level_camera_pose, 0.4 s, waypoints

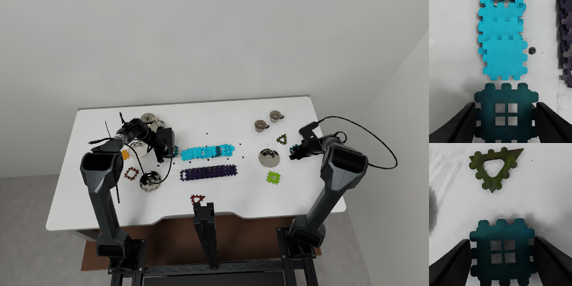R 342 987 558, -24 87 43, 87 0 49, 52. L -209 964 547, 45 89 6, 11 1 -99, 51. Camera 1024, -2 86 52, 100 2 0
R585747389476587543587500549052 L448741387545589506511501401051

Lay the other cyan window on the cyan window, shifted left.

R584746389476587542587500550041 L458748389545589505509501400041
